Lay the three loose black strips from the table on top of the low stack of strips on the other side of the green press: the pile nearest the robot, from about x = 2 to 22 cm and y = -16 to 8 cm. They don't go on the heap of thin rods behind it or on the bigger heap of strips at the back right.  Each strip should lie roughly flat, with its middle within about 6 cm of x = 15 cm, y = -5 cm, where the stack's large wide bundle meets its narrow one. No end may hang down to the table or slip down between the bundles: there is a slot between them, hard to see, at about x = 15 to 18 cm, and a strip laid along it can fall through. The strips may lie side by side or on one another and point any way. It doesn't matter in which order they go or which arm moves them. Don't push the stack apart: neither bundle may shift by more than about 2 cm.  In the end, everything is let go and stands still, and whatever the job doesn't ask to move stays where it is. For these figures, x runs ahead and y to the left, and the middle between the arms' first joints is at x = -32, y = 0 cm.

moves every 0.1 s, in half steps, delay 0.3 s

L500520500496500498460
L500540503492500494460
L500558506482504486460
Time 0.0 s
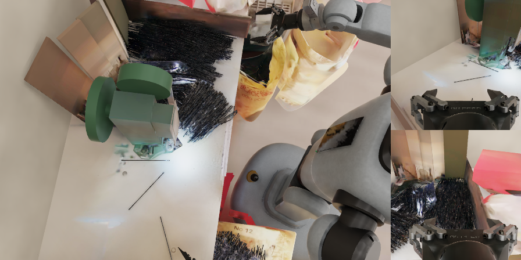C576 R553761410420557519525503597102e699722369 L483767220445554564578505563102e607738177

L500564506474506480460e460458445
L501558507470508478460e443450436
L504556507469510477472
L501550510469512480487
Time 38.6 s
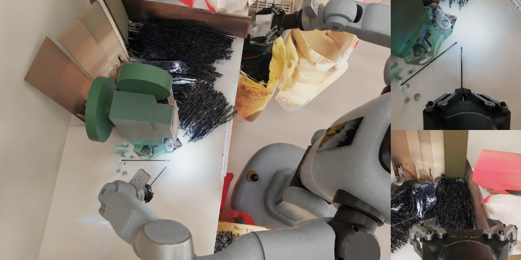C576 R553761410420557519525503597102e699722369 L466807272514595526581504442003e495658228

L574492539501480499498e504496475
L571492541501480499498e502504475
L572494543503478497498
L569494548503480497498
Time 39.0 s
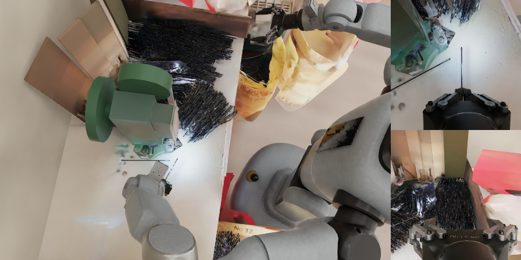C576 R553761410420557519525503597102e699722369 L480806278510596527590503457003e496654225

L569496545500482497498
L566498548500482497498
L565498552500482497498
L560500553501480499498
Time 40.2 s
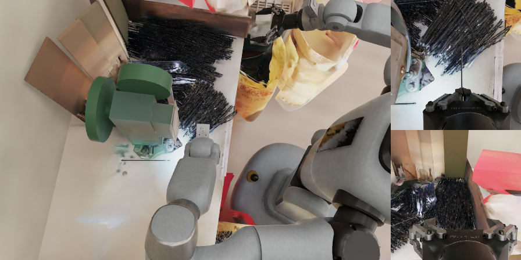C576 R553761410420557519525503597102e699722369 L514805308498595530600502501003e493662234

L508506576500482500498
L501506579500482500498e511514570
L495506579503482500498e513514566
L484506576501482501498
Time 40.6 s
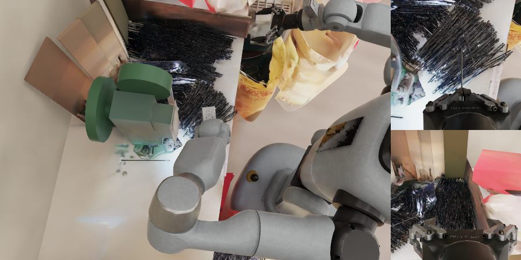C576 R553761410420557519525503597102e699722369 L518806322493595529599502515003e494665248

L483508568500482500498
L486504550503488500498
L485506540501492501498
L486508536500492500498
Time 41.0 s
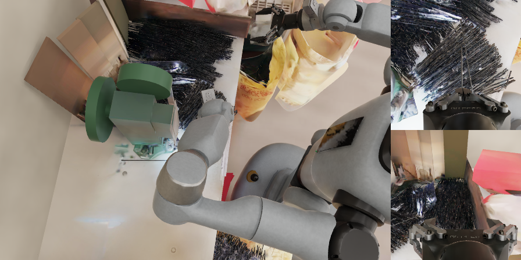C576 R553761410420557519525503597102e699722369 L518807337490596528596502527003e496668260

L489504539501492499498
L488504529501492499498
L493504522
L495504518500496500498
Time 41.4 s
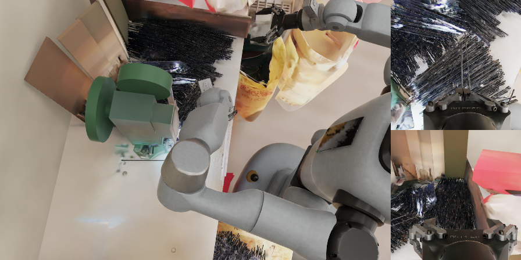C576 R553761410420557519525503597102e699722369 L516808345488595527594502533003e498671266

L495506515
L498506515
L498506513500496500498
L498504513
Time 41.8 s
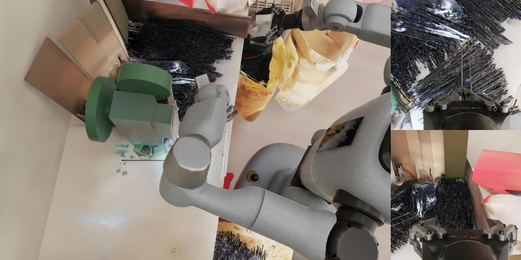C576 R553761410420557519525503597102e699722369 L514809349487595527593503536003e499673268

L498504513
L498504513
L501504510
L502502506
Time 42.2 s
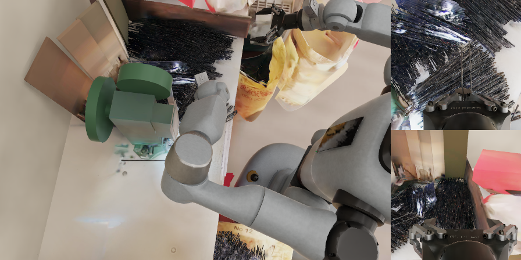C576 R553761410420557519525503597102e699722369 L513810351486595526593503537003e500674270

L503500503
L504500504
L504500504
L503500503
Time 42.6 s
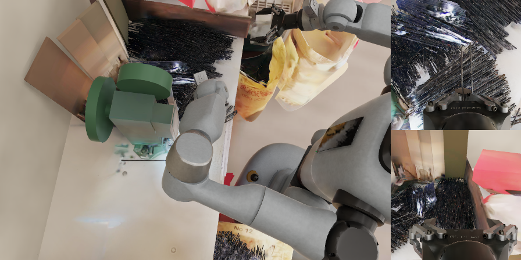C576 R553761410420557519525503597102e699722369 L512811352486595526593503538003e500675271

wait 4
L500500500501498499514
L500500500501498499511
L500500500500500500508
hold
hold
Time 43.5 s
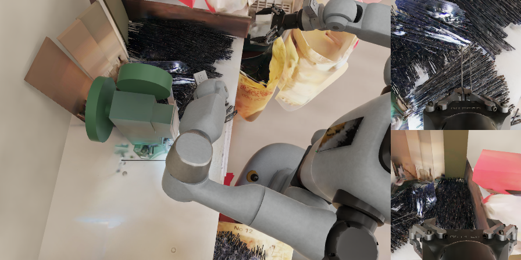C576 R553761410420557519525503597102e699722369 L513811352486595527592502538008e500675271

hold
hold
L500490500
L500482500
